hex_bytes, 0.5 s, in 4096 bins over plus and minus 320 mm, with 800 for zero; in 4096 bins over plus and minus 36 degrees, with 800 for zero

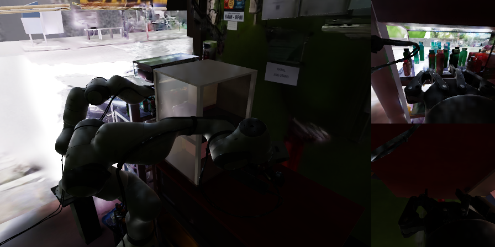R 299 581 652, 35 87 36, -71 -1 70, 87. L -204 622 1422, -55 0 83, 83 0 55, 54. Camera 677, 0 46 89, 100 0 0

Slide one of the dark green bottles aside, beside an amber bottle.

80080080080080080000C8017FF94A8067FB7FC701
